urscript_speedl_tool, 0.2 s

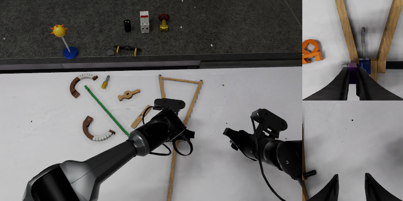R 256 585 179, -4 91 41, 86 24 -45, 28. L 57 654 234, 6 96 27, 99 -2 -15, 9. Camera 710, 0 88 48, 100 0 0

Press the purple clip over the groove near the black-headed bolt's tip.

speedl(in_tool([0.002, 0.005, 0.002, 0.00, 0.00, 0.00]), a=5) # right
rq_move(184) # right
speedl(in_tool([0.000, -0.002, 0.001, 0.01, -0.02, -0.01]), a=5) # left
rq_move(255) # left
